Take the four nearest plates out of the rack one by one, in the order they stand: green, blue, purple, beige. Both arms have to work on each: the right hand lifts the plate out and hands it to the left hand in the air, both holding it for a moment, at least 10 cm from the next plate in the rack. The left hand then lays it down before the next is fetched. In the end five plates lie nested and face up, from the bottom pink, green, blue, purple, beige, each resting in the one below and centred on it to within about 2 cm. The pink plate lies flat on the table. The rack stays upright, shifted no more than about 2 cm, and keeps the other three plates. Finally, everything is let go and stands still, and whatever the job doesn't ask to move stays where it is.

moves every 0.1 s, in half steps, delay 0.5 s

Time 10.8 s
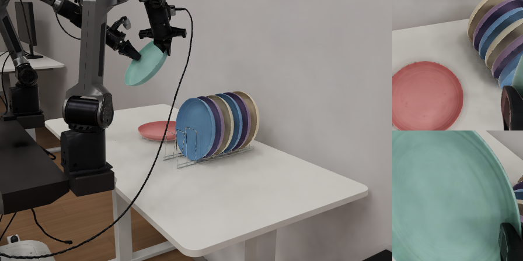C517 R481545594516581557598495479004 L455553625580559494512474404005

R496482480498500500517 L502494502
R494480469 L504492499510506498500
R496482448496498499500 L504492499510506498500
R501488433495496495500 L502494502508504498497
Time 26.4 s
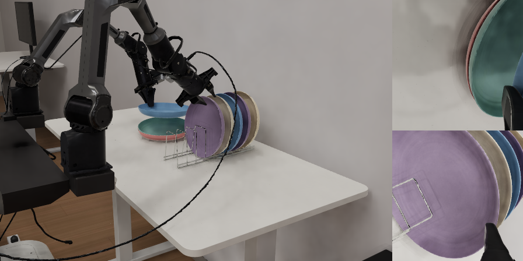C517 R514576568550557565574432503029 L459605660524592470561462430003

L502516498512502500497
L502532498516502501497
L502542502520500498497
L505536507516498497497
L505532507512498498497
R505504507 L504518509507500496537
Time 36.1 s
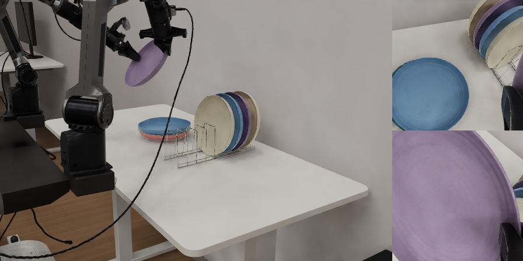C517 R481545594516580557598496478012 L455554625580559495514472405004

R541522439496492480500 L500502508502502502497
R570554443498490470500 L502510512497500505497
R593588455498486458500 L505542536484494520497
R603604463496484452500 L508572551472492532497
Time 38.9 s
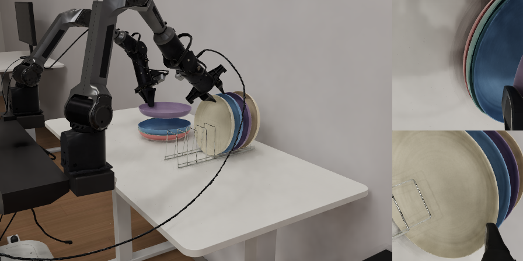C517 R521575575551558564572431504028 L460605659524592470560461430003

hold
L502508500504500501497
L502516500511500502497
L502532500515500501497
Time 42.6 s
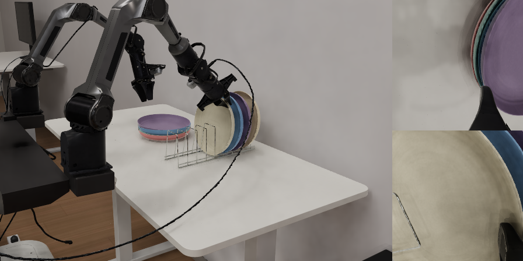C517 R529584585550561562574433507006 L456599661522595477560468426040

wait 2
R500490500 L496488493499500496500
R502482500 L493476485501502494500
R504452501502500500495 L483440458505506483500
R507422503504500497495 L477406437507508472500
R510392508505498495495 L474380420513512463494
R512374510507498495496 L472368412518514456494
R511370512505500497496 L473366407523516451495
R509370513505500497496 L474364403526516448500
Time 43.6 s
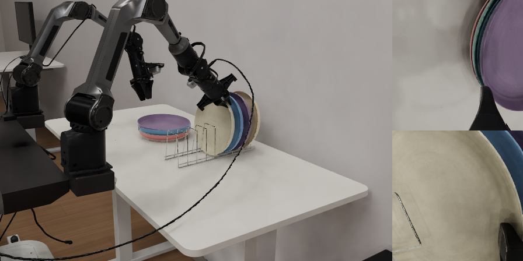C517 R529584585549562561575434508005 L454595659524595478558468425040

R488370533508498500496 L475366407530516445500
R467372551510494500496 L474368409533518442500
R417400555515498522496 L478386421530516447500
R374424554516502540496 L482400430527514454500
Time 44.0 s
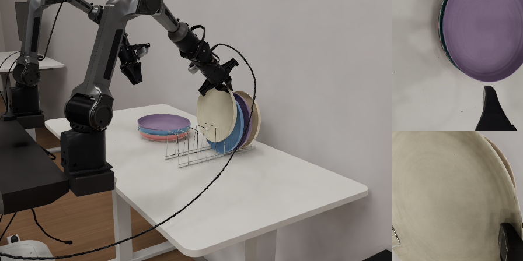C517 R531568586549561562574433508005 L448573646543589485546464419034

R350454534513512556496 L490434451518510468500
R344472515509518565496 L496458468510508480500
R349482498506526568496 L500482482504504489500
R353486489501528567496 L502492489501502494500
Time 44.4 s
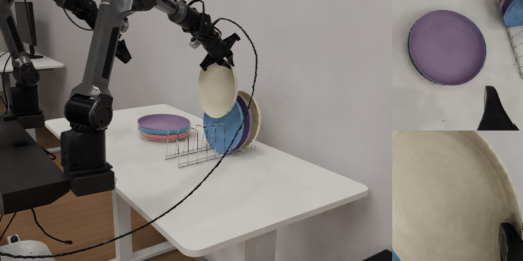C517 R528550593547560565576435505005 L442551632568573495527469409033

R373488485497528558496 L504496491
R389492484494526550496 L505498493
R424492487495518534496 L505498493
R453488491498514521496 L505498493
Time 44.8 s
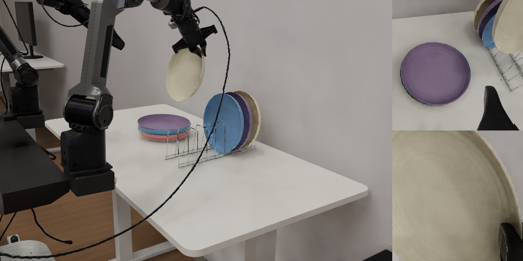C517 R506547597532569565591460497005 L441543626577564498519474405033

R477482496502508510496 L503498495
R490480500505504503496
R494480501
R494480501
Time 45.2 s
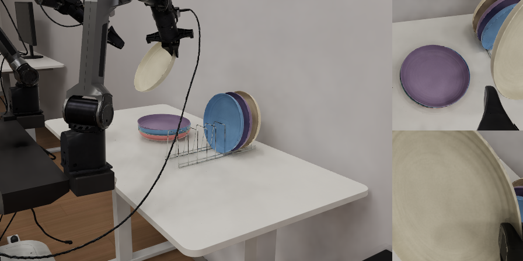C517 R484547595517580557598492482005 L441542626578563498518475405033

R494480501
R494480501
R496486503
R498490502
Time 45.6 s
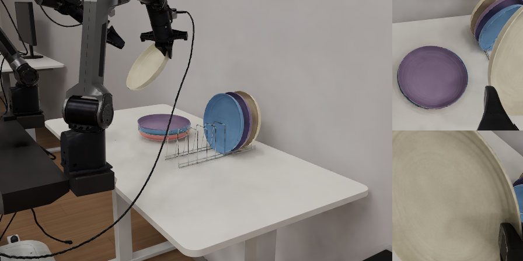C517 R482548594516582555598495479005 L441542625578562498518474405033

R498496502
R500496502
R500496502
hold
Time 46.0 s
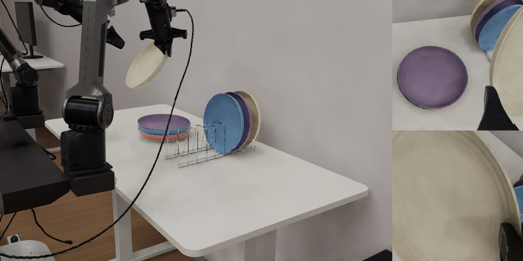C517 R481546594516581557598496479005 L441542625578562498518474405033

hold
hold
hold
hold
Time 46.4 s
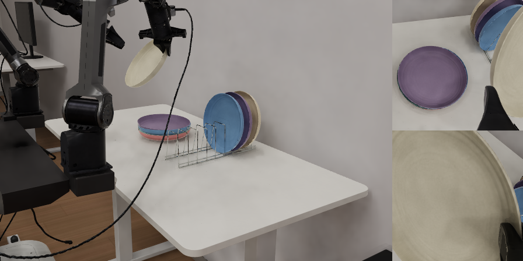C517 R481545594516581557598495479005 L441542625578562498518474405033

hold
L514512499500502498500
L527526501501504494500
L547542501500504492500
L564556502500504492500
L564552502
L556546503
L537532501
L523520502
L512512500
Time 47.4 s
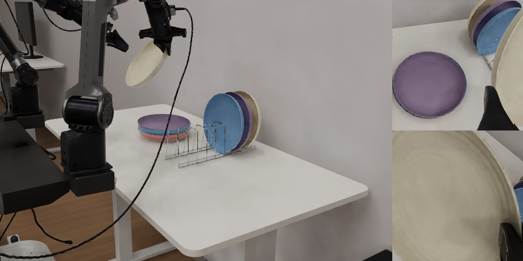C517 R481545594516581557598495479005 L447547625581558496514474405033

L506508499
L504506499500502500467
L504506499498502500467
L502506500498502502483
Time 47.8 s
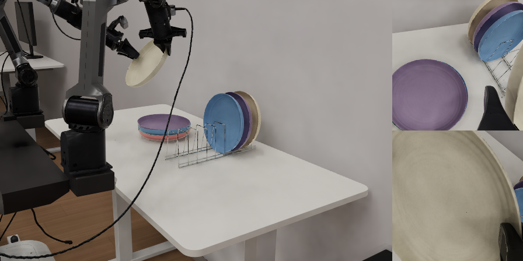C517 R481545594516581557598495479005 L454552625582557496514474405033

L502506500
L502504500494498501500
L500504500494498501500
L500504500
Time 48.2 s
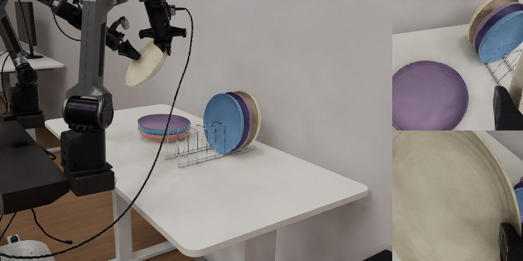C517 R481545594516580557598495479005 L455552625582557497513475404011

hold
hold
hold
hold
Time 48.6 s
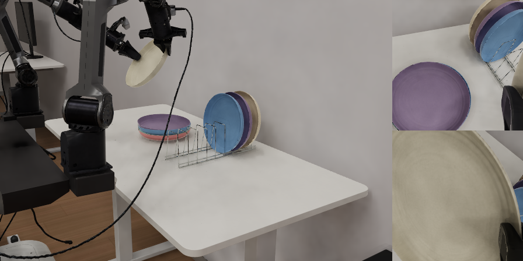C517 R481545594516581557598496478005 L455553625582557497512476404004

R500496500500500500526
R499492496502500500526
R496484482498500500517 L500496500
R494482469 L500492500508504498498
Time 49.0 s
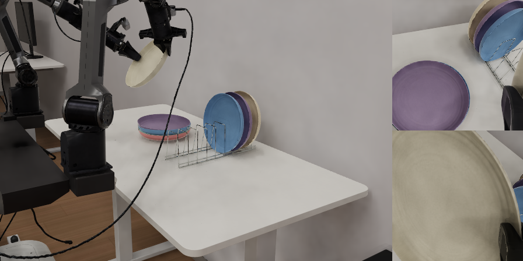C517 R481545594516581556598496478005 L455553625582557496512475404004

R493480455492500502500 L500494500508504498498
R495476444490500502500 L500494500506504499498
R504478428489500504500 L500500508502502502498
R508484417487500505500 L501508514499500504498
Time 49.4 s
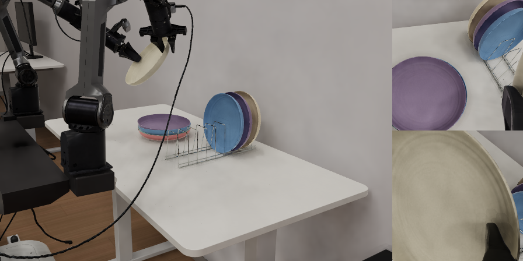C517 R481542595517578560597495478029 L455554625581558495515471405003

R515492413487500505500 L507534535485496517498
R516498417487500505500 L513560555473492530498
R511510434487500507500 L515586573462488542498
R507518454487500507500 L512602581455488550498
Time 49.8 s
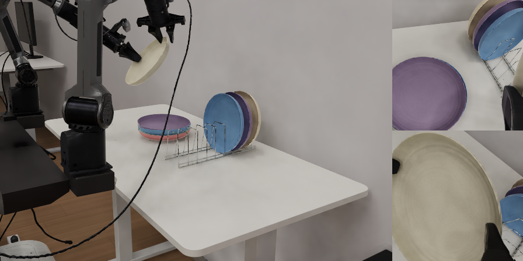C517 R480533589518576562598494479029 L455554625581558495514472405003

R500526471487500507500 L511612585456488556498
R498530480489500506500 L509618586457488560498
R496530482489500506500 L508620580466488562498
R497528484489500506500 L505622576472488563498
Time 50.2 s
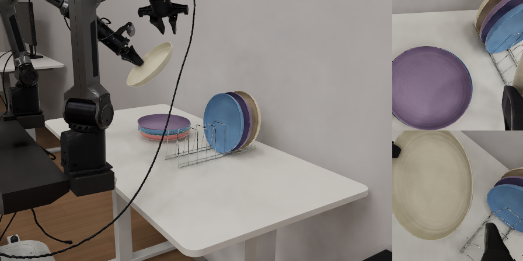C517 R484526578518576562597494478029 L457562633573567490522463410003

R497526486489500506500 L500610563480490555498
R497526486489500506500 L498596551487492547498
R498524488491500506500 L496566533495494534498
R498518492493500504500 L496540521498496521498
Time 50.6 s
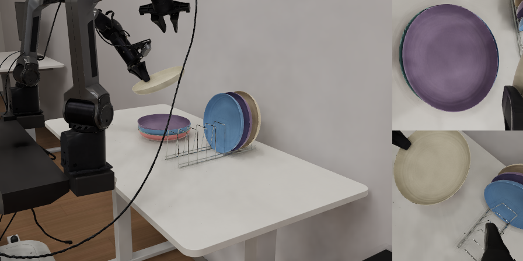C517 R484526576518577561598494479029 L460581647550583476542452423003

R499512496 L498518509500498510498
R500506500 L501506504
R500504502
hold
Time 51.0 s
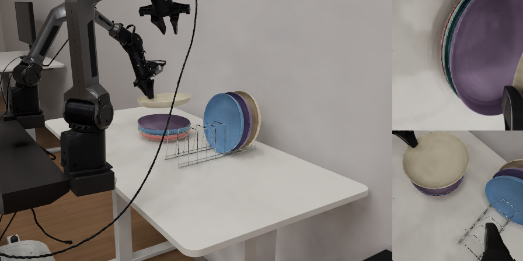C517 R484528575517578560598495479029 L460597656530590469557457429003

hold
hold
hold
hold
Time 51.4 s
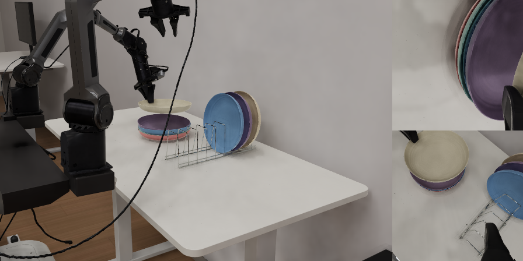C517 R484529574516580558598496479029 L460600658525592469560460431003

hold
hold
hold
hold
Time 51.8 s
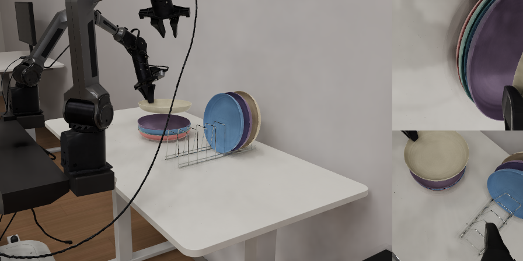C517 R484529574516580557598496479029 L460601658524592469560461431003

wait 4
L500508500506502501498
L500516502511502502498
L501532504515500501498
L499544506516498499498
L499546506512498500498
L499542504508500500498
L499526504504500499538
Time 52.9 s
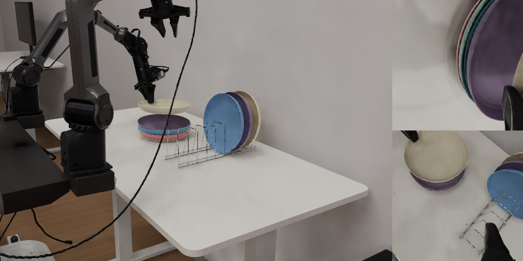C517 R484529574516580558598496479029 L460601658523592470560462429003

L496512503502500500538
L496504503502500500526
L495500503502500500507
L491480508
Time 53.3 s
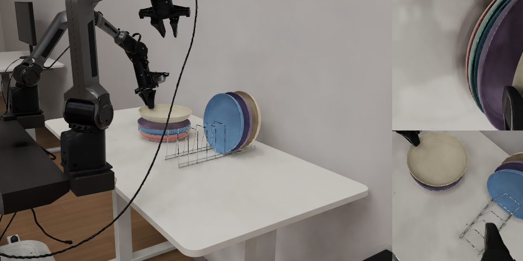C517 R484529574516580558598496479029 L460607658523594476560467427003

L486462511
L481438518
L476422523
L476420525
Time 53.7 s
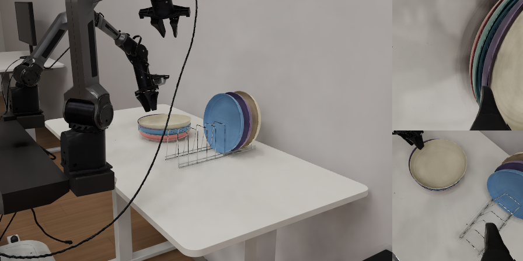C517 R484529574516580558598496479029 L460608658522595476560468427040

L476422525
L482444520
L485462515
L488482513
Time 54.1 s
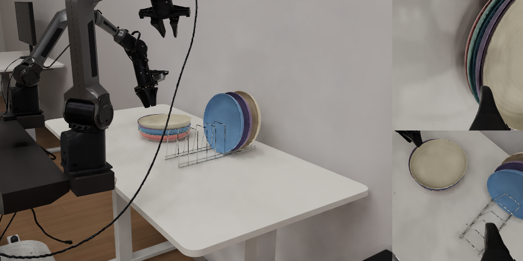C517 R484529574516580558598496479029 L459603658522595476559467426040

L492490510
L494494509
L494494511
L494494511
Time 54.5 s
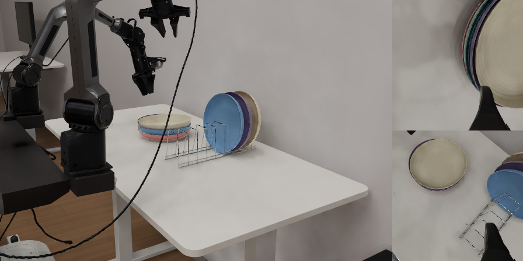C517 R484529574516580558598496479029 L457592661523594476559467426040

L494494511
L496494509
L497496505
hold
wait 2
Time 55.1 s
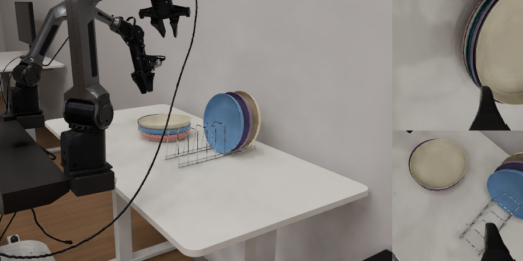C517 R484529574516580558598496479029 L456590661522595476559468426040

hold
hold
hold
hold
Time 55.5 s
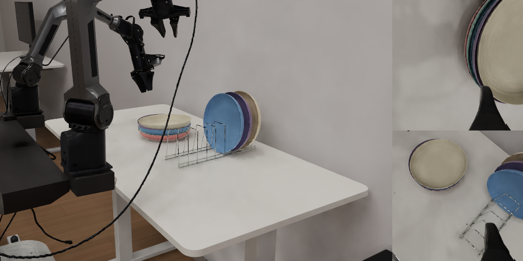C517 R484529574516580558598496479029 L456590662523595477560468426040

hold
hold
hold
hold
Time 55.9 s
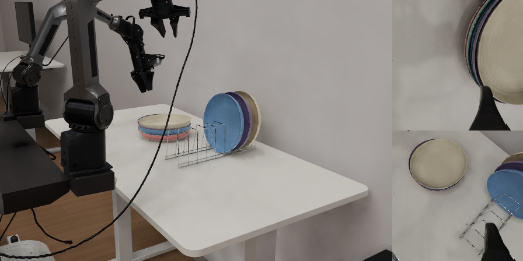C517 R484529574516580558598496479029 L456590662523595477560468426040

hold
hold
hold
hold
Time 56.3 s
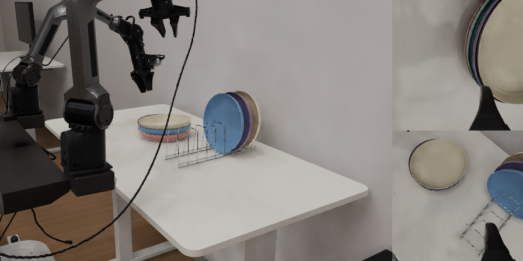C517 R484529574516580558598496479029 L456590662523595477560468426040

done
